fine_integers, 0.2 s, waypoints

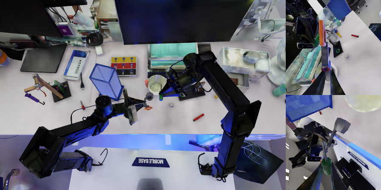R 297 -41 183, -37 80 -47, -19 -57 -80, 16. L 268 41 141, 34 -93 -16, -73 -16 -67, 9. Camera 7 5 866, 38 5 -92, 5 -100 -4
29664,-4088,18296,-21069,-109,5277,1569,26817,4119,14128,12163,-18090,18102,905

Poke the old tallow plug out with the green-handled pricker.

29641,-4084,17818,-21162,124,5338,0,29086,1899,16010,8144,-20769,21143,0
